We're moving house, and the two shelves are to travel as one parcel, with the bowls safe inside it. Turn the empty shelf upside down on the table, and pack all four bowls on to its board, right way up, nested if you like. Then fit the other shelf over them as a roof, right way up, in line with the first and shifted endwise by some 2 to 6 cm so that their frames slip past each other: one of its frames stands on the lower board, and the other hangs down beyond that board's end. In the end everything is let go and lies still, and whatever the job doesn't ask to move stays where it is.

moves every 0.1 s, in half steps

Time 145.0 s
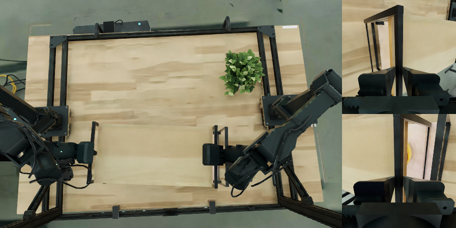C579 R528706256451587502587549496012 L432705258559581499581441496013

R500506500 L500506500
R500500500 L500500500
hold
hold
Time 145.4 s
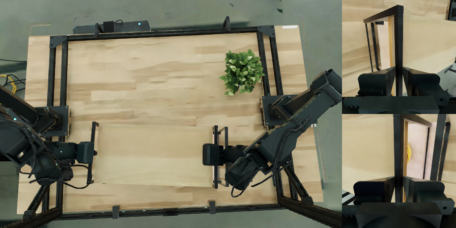C579 R528706256451587502587549496012 L432705258559581499581441496013

hold
R498506500 L500508500
R500512500 L500512500
R500510502500500500519 L500510500500500500518
R500508500500500500519 L500508500500500500518
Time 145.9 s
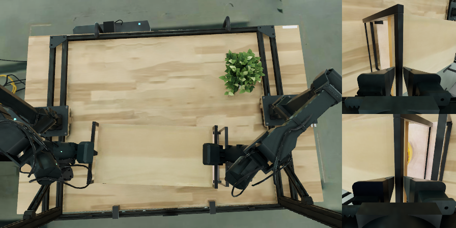C579 R527706256450587502586550495021 L433706258560580498580440496021

R500508500501500498515 L500508498500500502514
R504506499 L498506500
R504506499 L498504500
R502506500 L496504501
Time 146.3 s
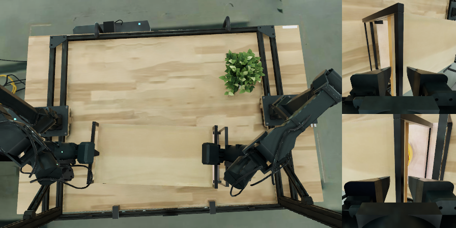C579 R527707256450587502587550495030 L433706258560580498580440496029

R502504500 L498504500
R516478498500500500507 L482480500500500500507
R530452497500500500507 L466456502500500500507
R537434499498500500530 L455438501500500500530
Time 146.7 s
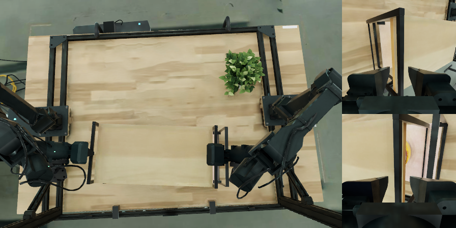C579 R531701256451587502587549496041 L428701258560580498580440495040

R537432501500500500527 L453438501500500500527
R523458501500500500516 L471462501500500500516
R508486498 L492488502
hold
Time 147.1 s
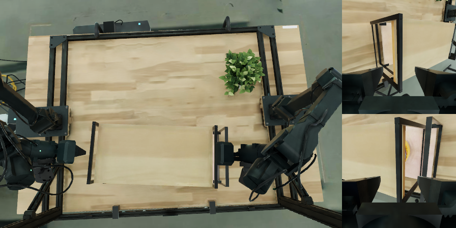C579 R535694256451587502587549495062 L424694258560580498580440495062

hold
hold
hold
hold
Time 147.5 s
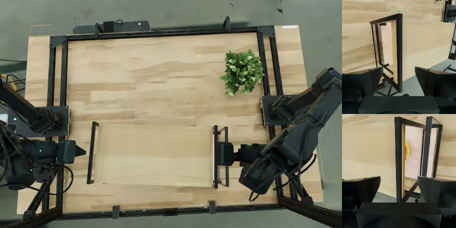C579 R535694256451587502587549495062 L424694258560580498580440495062

hold
hold
hold
hold
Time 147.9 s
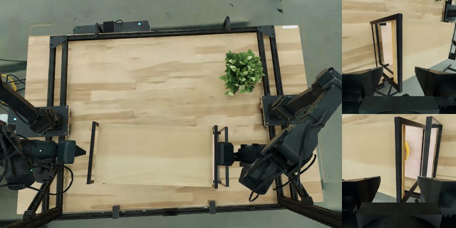C579 R535694256451587502587549495062 L424694258560580498580440495062

hold
hold
hold
hold
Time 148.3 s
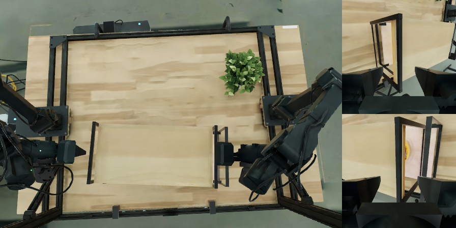C579 R535694256451587502587549495062 L424694258560580498580440495062

done
